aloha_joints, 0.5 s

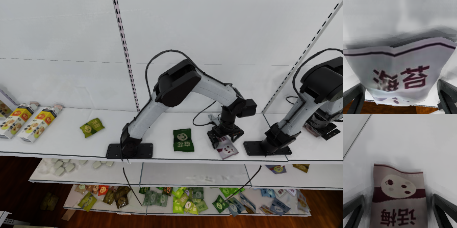R joints -72 80 25 3 -2 -3, 102 -604 14, 22 -57 -79, -93 -37 0, 98. L joints -81 126 94 -56 15 -99, 27 -115 11, -25 -8 -97, 32 -95 0, 98. Camera -334 150 617, 67 -4 -74, -3 -100 2
[-1.406, 2.195, 1.638, -0.972, 0.260, -1.733, 1.00, -1.258, 1.405, 0.431, 0.055, -0.036, -0.053, 1.00]

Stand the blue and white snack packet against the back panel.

[-1.407, 2.198, 1.635, -0.972, 0.250, -1.733, 0.89, -1.258, 1.406, 0.431, 0.056, -0.036, -0.052, 0.89]
